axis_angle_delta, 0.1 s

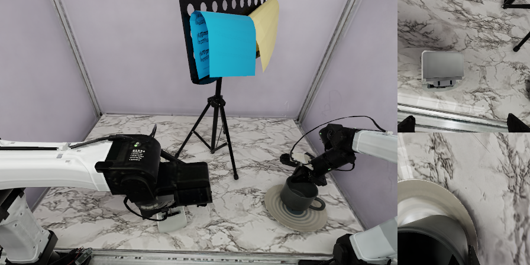R 262 -347 83, 14 45 -88, 97 -24 4, 10. L 112 58 204, 52 -8 -85, 28 -92 26, 93. Camera -161 -4 633, 77 0 -64, 2 -100 2

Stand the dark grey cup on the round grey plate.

right position: -1.8 0.7 -0.8; rotation: 0.58 0.81 0.09 5.4; gripper: 0.0
left position: 1.2 0.9 0.8; rotation: 0.30 -0.88 0.36 2.8; gripper: 9.4
